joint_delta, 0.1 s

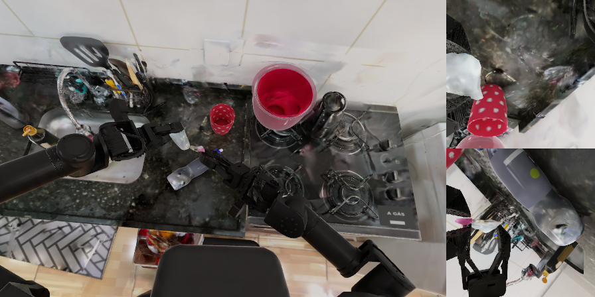R joints -13 -40 47 -115 100 -11 4, 413 61 254, 53 82 -22, -47 50 72, 16. L joints -81 70 -104 -115 152 4 24, 482 153 237, 47 -51 -72, 32 -67 67, 55. Camera 153 8 1036, 34 -2 -94, 7 -100 4

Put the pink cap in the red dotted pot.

R513481497484498508497484 L499500500501500503500459
